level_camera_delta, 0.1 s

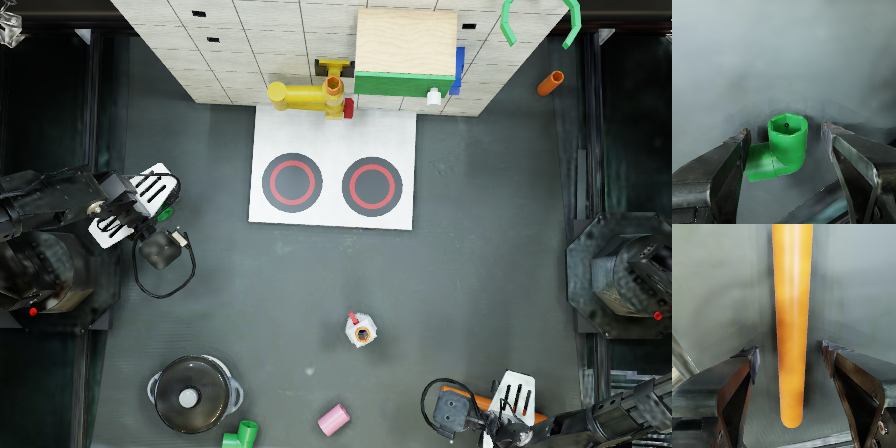R 248 932 -217, 1 100 1, 27 -1 96, 47. L -303 929 111, 12 99 0, -74 9 -66, 56. Camera 949, -1 100 9, 100 1 0

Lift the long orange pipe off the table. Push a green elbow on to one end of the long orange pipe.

R503503499499499500458 L500501499500502500460
